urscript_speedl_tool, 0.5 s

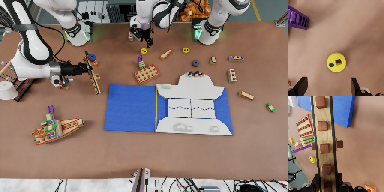R -358 764 447, 64 67 37, -69 71 -9, 32. L -5 839 701, 0 100 0, -66 0 75, 74. Camera 936, -2 94 33, 100 2 0

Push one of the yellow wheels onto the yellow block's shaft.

speedl(in_tool([-0.004, -0.001, 0.001, 0.00, 0.00, 0.00]), a=5) # right
rq_move(255) # right
speedl(in_tool([0.000, 0.000, -0.001, 0.00, 0.00, 0.00]), a=5) # left
rq_move(42) # left
